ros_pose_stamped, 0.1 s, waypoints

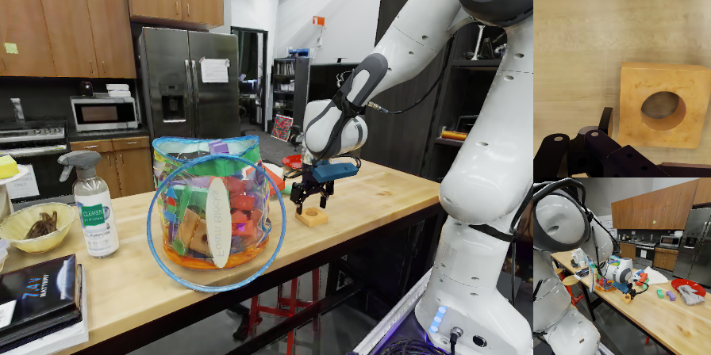R 413 -15 30, 1 -1 -100, 25 97 0, 88. Camera -78 646 436, 68 -65 -34, -68 -73 2
pose: {position: {x: 0.4131, y: -0.0153, z: 0.0302}, orientation: {x: 0.125, y: 0.992, z: -0.002, w: 0.006}}
gripper: {position: 0.0877}

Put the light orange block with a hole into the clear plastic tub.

pose: {position: {x: 0.4136, y: -0.0152, z: 0.0120}, orientation: {x: 0.125, y: 0.992, z: 0.001, w: 0.006}}
gripper: {position: 0.0880}
